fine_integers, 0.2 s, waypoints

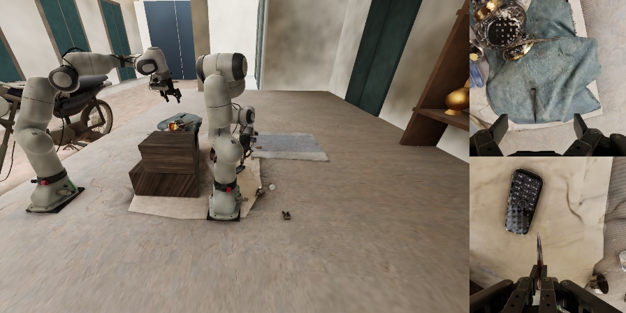R 261 -558 106, -47 9 -88, -20 -98 1, 9. L 537 -60 415, 29 -8 -95, 26 97 0, 88. Camera -814 -565 745, 87 5 -49, 5 -100 0
26118,-55826,10563,-29898,3097,7618,853,53655,-6016,41506,3746,28134,-564,8780

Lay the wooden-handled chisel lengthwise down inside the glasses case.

30993,-54339,14736,-29849,2882,7504,12,53657,-6035,41504,3736,28139,-578,8775
